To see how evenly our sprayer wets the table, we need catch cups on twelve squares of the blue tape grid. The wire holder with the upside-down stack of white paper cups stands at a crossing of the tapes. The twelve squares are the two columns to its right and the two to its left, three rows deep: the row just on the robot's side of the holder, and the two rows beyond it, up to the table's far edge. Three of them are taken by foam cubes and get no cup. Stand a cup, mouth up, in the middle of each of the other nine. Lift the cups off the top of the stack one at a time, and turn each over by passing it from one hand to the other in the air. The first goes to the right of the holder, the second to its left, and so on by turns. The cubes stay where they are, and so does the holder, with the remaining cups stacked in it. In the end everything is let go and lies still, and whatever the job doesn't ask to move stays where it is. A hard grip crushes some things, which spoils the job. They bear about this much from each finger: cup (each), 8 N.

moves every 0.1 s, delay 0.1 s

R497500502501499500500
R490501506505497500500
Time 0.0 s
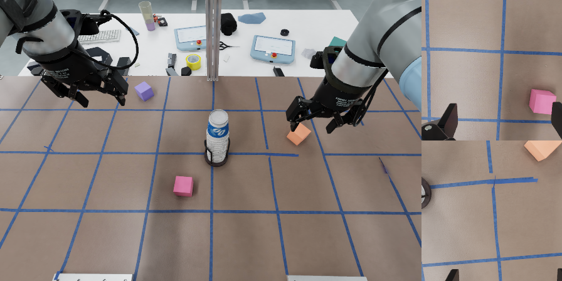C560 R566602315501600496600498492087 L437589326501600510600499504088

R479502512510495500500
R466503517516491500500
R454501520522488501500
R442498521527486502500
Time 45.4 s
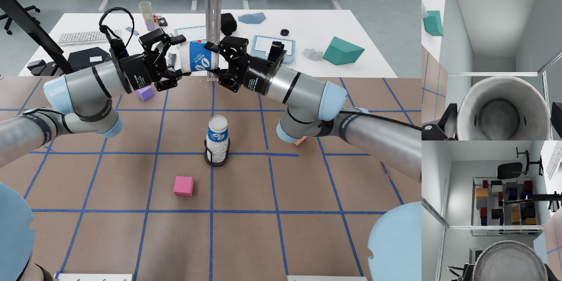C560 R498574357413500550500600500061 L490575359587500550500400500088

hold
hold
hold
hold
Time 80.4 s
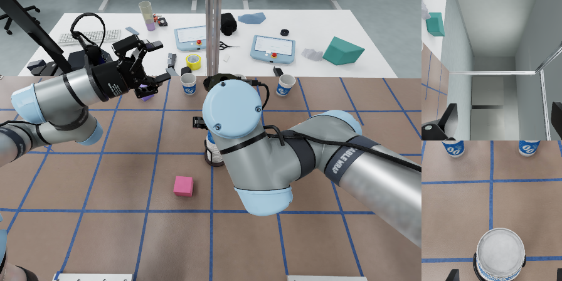C560 R509614329500586550600500498087 L477574352587500550500400500088

R500500503
R500501502
hold
hold
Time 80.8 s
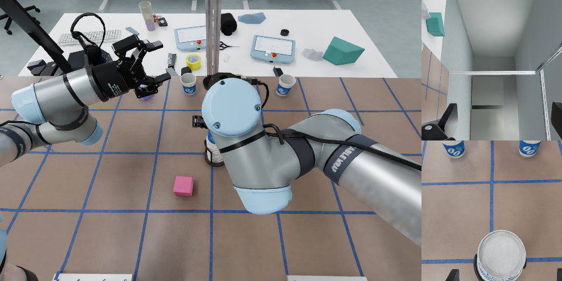C560 R508614329500586550600500498087 L477574352587500550500400500088

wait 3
R498514506
R496540519
R496554525
R497548522
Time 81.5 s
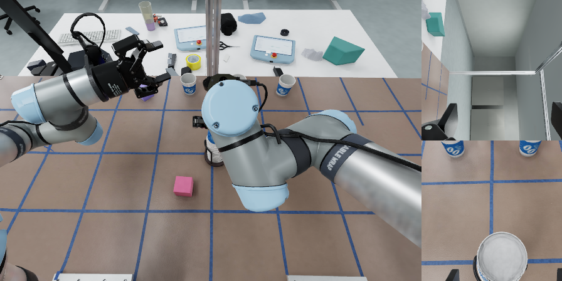C560 R508617331501586550600500498087 L477574352587500550500400500088

R498534515
R499520508
R499510504
R500505502
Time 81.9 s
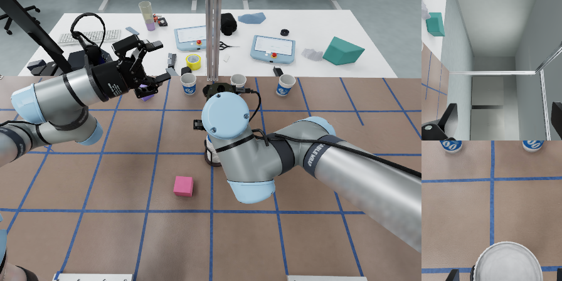C560 R508627336501587550600500498087 L477574352587500550500400500088

R500502501
hold
hold
hold
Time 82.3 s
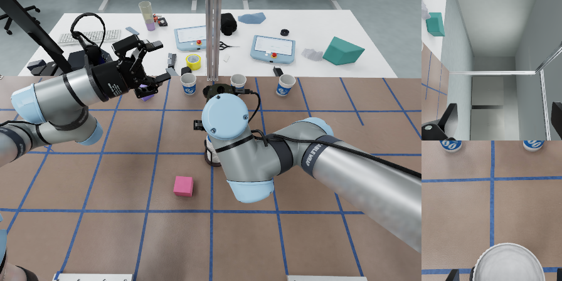C560 R508627336500586550600500498087 L477574352587500550500400500088

R500500499500500500474
R500501499500500500474
R500500499500500500474
hold
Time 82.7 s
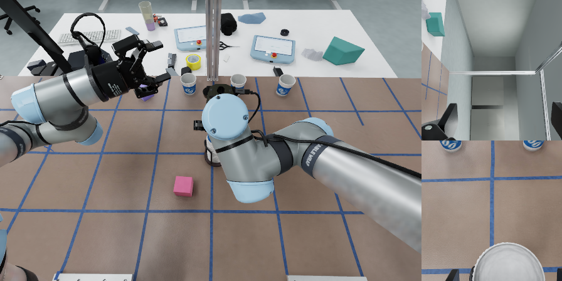C560 R508628336501587550600500498082 L477574352587500550500400500088

R500500500500500500485
hold
hold
R500500500
R500501500
R500502500
R500502500
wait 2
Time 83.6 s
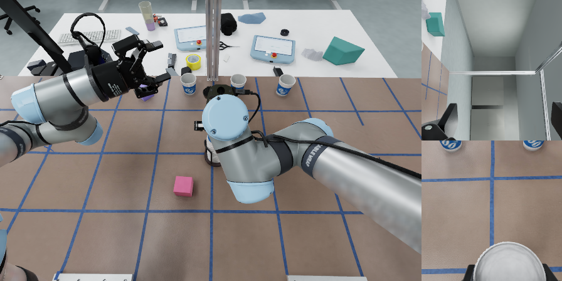C560 R508628336500586550600500498061 L477574352587500550500400500088

hold
hold
hold
hold
R500501500
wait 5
R500501500
R500502500
R500503500
R500504500
R500504500
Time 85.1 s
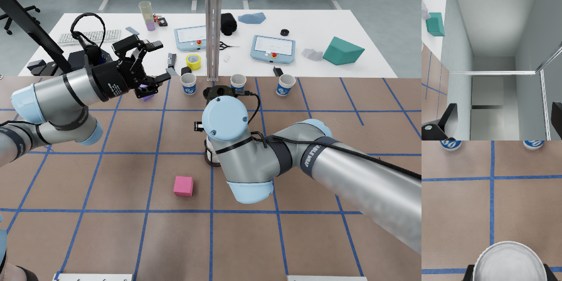C560 R508629336500586550600500498061 L477574352587500550500400500088

R500503500
R500503500
R500502499
hold
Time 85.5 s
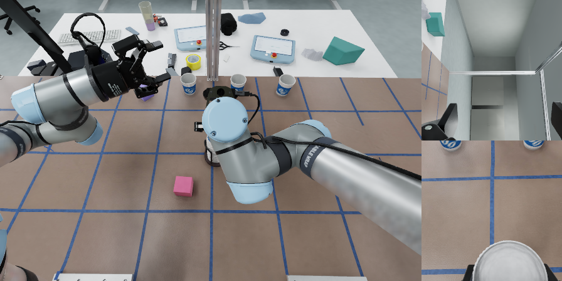C560 R508629336500586550600500498061 L477574352587500550500400500088

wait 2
R500487500
R500454499
R502421497
R502409495
R502426495
R502449495
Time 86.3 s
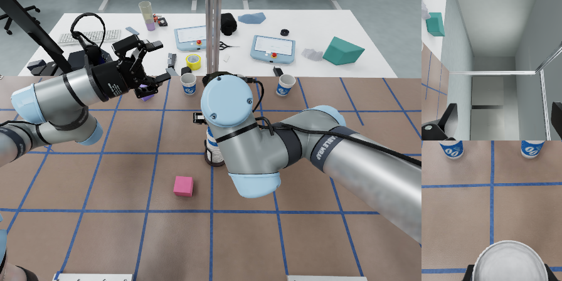C560 R508613335501587550600500498061 L477574352587500550500400500088

R501470497
R501484498
R500491499
R500494499
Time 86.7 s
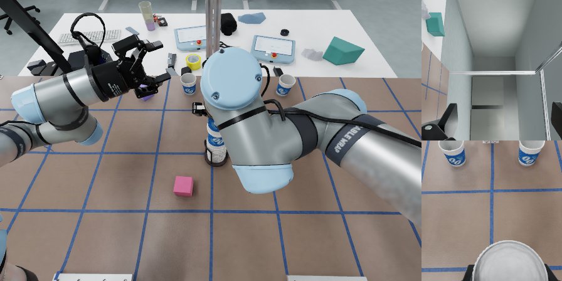C560 R508607335501587550600500498061 L477574352587500550500400500088

R500496500
R500497500
hold
hold
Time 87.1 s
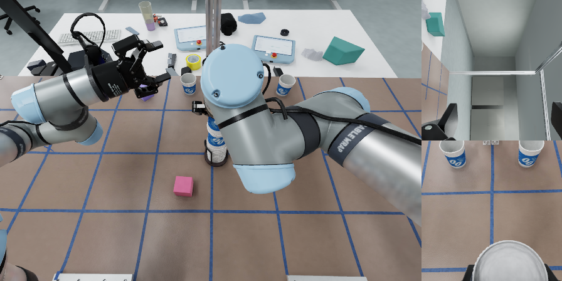C560 R508606334501587550600500498061 L477574352587500550500400500088

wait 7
R499502502500500501500
R495501507501502505500
R489500515502504512500
R482498525503508520500
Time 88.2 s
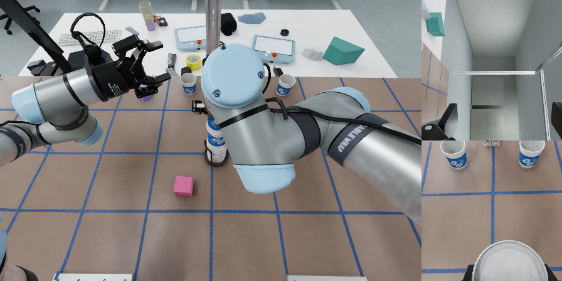C560 R508606335499586551600502498061 L477574352587500550500400500088

R475494536505510528500
R469489545506512535500
R466483552507513542500
R465475556508513548500
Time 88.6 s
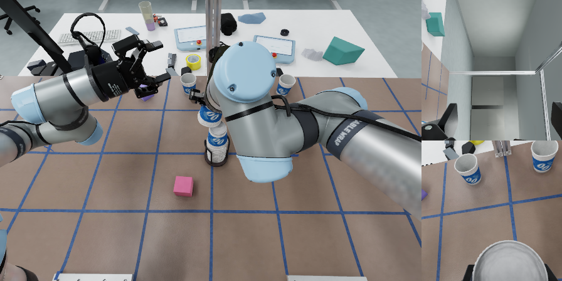C560 R501604345483581556596527490061 L477574352587500550500400500088

R467467557508512552500
R471459555507509555500
R477453550507506555500
R484448541506502555500
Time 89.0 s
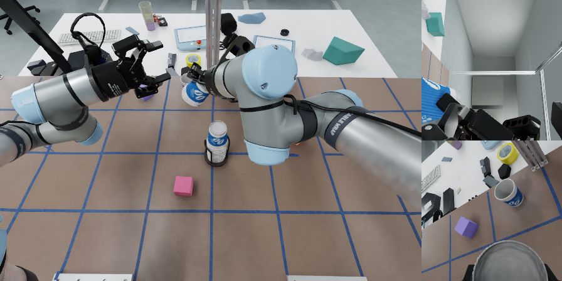C560 R494597357460566564577561485061 L477574352587500550500400500088

R491447531506498553500
R498448519506494550500
R504452507505490545500
R509458496505487540500
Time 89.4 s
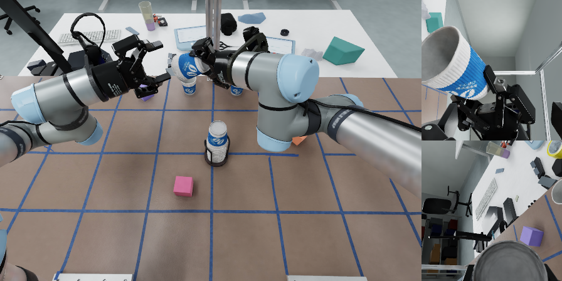C560 R491583366434534567538592491061 L477574352587500550500400500088

R513466486504485534500
R515475479503484528500
R516483476502485523500
R515490475502486517500
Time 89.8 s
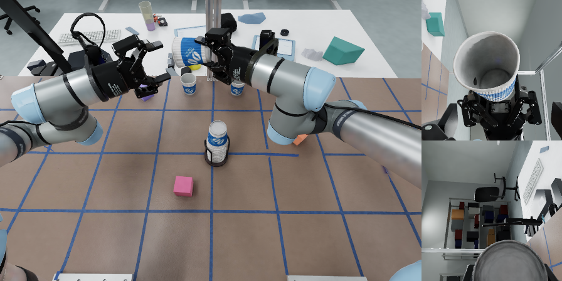C560 R494575364421513560514599497061 L477574352587500550500400500088

R513495478501488513500
R510499483501491508500
R506500488501494505500
R504501493500497503500
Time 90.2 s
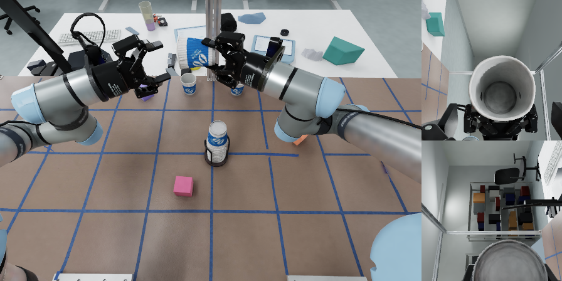C560 R497573358415502552502600500061 L477574352587500550500400500088

R502501497
R501501499
hold
hold
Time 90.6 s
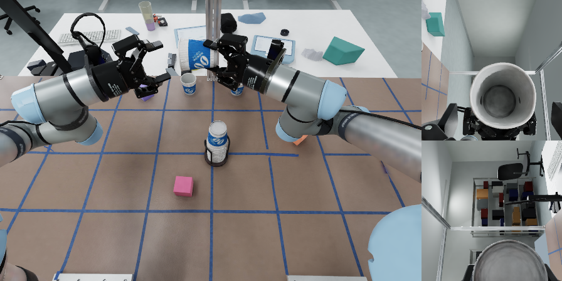C560 R497573357414500550500600500061 L477574352587500550500400500088

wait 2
L512500509
L536499524
L550499531
L545499528
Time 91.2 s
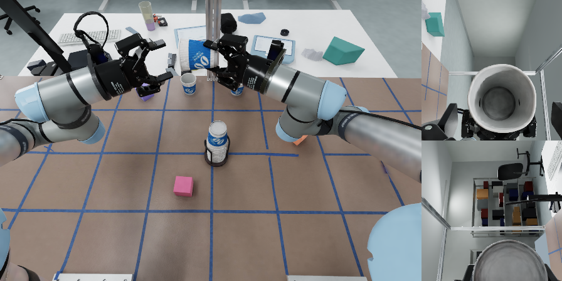C560 R497574357414500550500600500061 L480574354587500550500400500088

L533499519
L519500511
L510500506
L505500503
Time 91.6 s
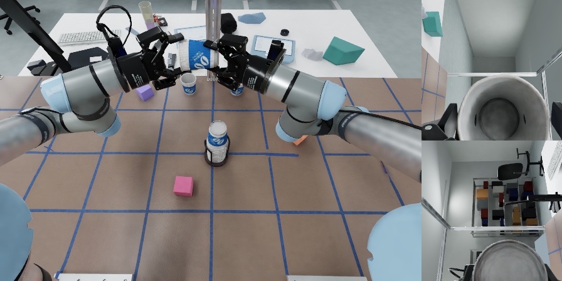C560 R497574357414500550500600499061 L489574359587500550500400500088

L502501502
L501501501
hold
hold
